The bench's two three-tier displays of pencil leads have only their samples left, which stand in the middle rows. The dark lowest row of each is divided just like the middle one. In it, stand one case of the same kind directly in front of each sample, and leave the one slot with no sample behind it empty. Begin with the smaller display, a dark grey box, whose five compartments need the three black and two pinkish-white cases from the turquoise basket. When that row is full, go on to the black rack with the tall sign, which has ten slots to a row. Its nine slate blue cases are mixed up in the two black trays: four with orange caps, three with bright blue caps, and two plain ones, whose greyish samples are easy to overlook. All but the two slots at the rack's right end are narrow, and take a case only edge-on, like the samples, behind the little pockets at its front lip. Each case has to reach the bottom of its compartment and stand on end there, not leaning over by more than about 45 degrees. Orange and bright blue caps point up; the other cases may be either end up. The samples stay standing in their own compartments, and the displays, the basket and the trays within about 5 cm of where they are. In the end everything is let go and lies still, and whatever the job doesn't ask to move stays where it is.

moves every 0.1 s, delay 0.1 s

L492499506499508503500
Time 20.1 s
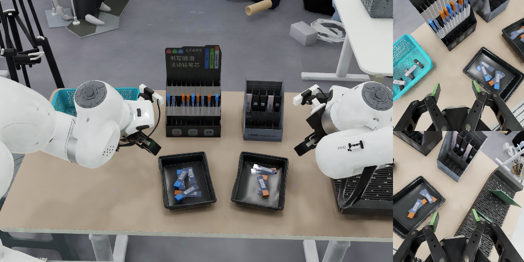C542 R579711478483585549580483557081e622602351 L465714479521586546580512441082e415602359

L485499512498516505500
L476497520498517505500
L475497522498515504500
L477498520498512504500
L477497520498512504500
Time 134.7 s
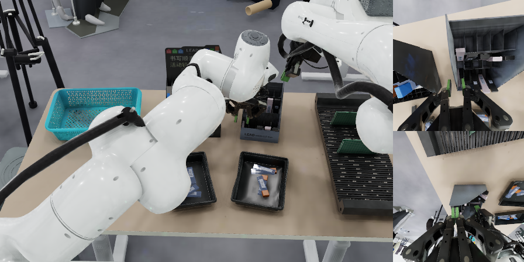C542 R570699537476595518483514403000e601624407 L537727519500597523599504484027e475648402

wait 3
R500503499
R500505498
R500505498500501500500
R500505498
R500505498
R500505499
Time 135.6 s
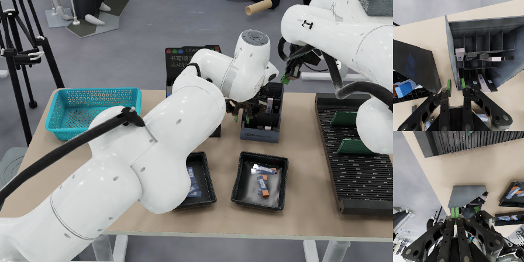C542 R570701536476596518482514403000e601624406 L537727519500597524599504484027e475648402

R499504500
R500503500
R500504501
R500504501
R499503501
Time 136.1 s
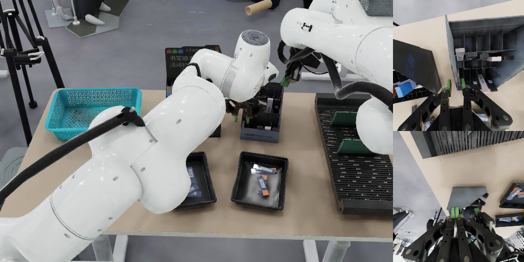C542 R570703536477596518482514403000e601624406 L537727519500597524599504484027e475648402

R499504501
R499505501
R500500500
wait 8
L500503502
R500501500 L500506504
L501506504
R500502500 L502505504
R500502500 L502505503
R500502500 L501505503
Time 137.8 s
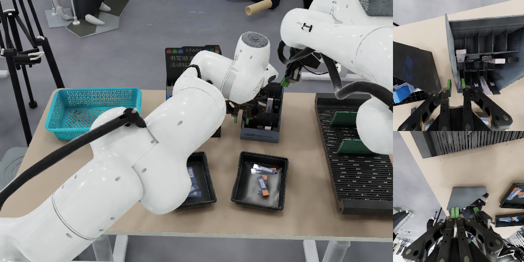C542 R570703536476595518482514403000e601624406 L537729520500597524599504484027e476649402

R500503500 L502506504500499499500
R500503500 L503505504
R500504500 L502505503
R500503500 L502503502
R500503500
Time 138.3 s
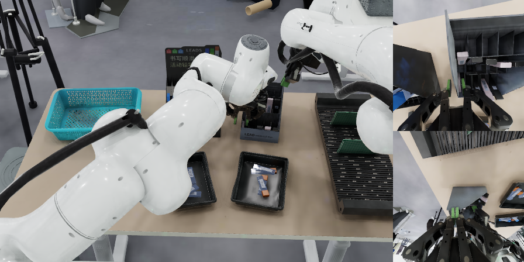C542 R570703536476595518482514403000e601624406 L537731522500597524599504485027e476651404

R500503500
R500503500
R500503500
R500503500
R500503500
R500503500
R500503500
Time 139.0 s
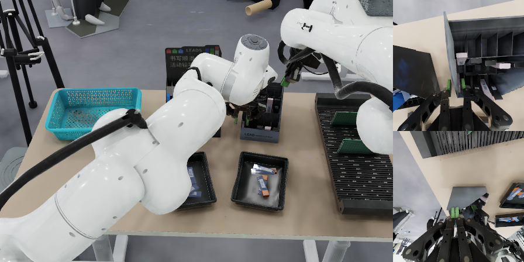C542 R570703536476595518482514403000e601623406 L537731522500597524599504485027e476652404

R500504500 L500503500
R500505500 L499505500
R500506500 L499507500
R500507500 L500507500
R500507500 L500507500
R500507500 L500506500
R500507500 L501507500
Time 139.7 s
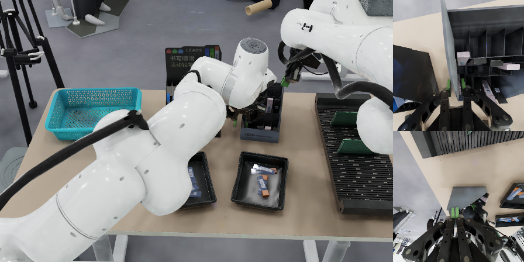C542 R570703536476595518482514403000e601623406 L537734522500597524599504485027e476652404

R500507500 L501508500
R500507500 L500505500
R500507500 L499501500
R500507500 L498499500
R500507500 L497499500
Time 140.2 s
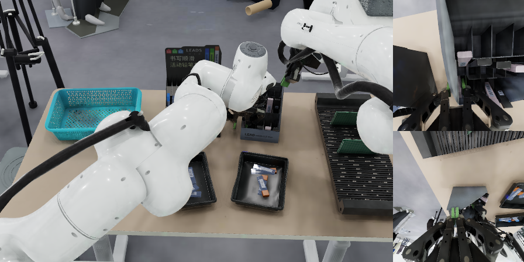C542 R570703536476595519482514403000e601623406 L536737522500597524599504485026e476653404

R500507500 L497500500
R500507500 L496500500
R500507500 L496500500
R500507500 L497500499
R500507500 L497500499
